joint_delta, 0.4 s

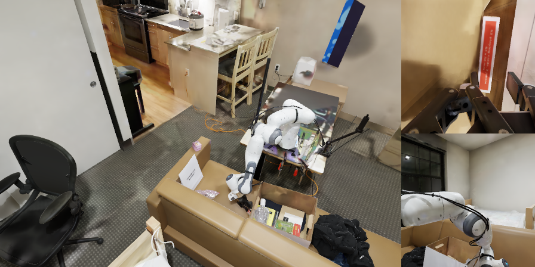R joints -28 86 9 -77 42 140 -58, 543 -90 4, 5 59 -80, 7 80 60, 40. Camera 1578 46 1680, -65 -36 -66, -48 87 0

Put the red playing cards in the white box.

R506515507504514525500501
